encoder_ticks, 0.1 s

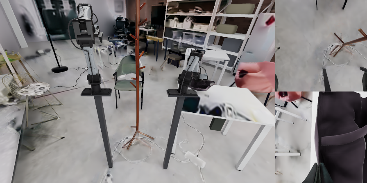R joints -31 161 95 29 23 74, 487 -678 873, 43 -71 -56, -70 12 -70, 3. L joints 12 78 98 -83 6 12, 281 353 1307, 46 0 -89, -2 -100 -1, 98. Camera -796 14 1518, 85 0 -53, 0 -100 1
1698,3878,3129,2379,2306,2890,3,2186,2934,3159,1105,2111,2184,98

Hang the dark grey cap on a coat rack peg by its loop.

1707,3834,3135,2388,2293,2893,0,2186,2934,3159,1105,2111,2184,98
